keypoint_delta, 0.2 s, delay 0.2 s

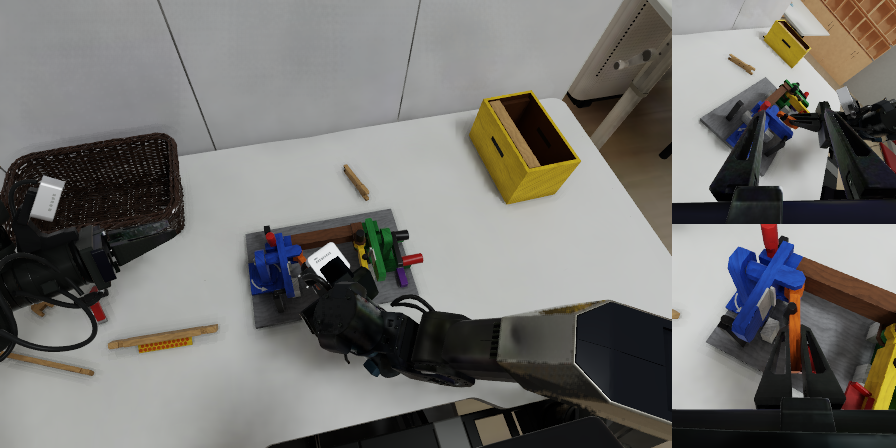R -30 580 247, -51 50 70, 79 -5 61, 9. L -216 444 251, 84 18 52, 50 -61 -61, 49. Camera 671, 0 86 51, 100 0 0

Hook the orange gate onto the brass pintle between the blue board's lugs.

R464502479548499533539500514 L500500500502497497498503503
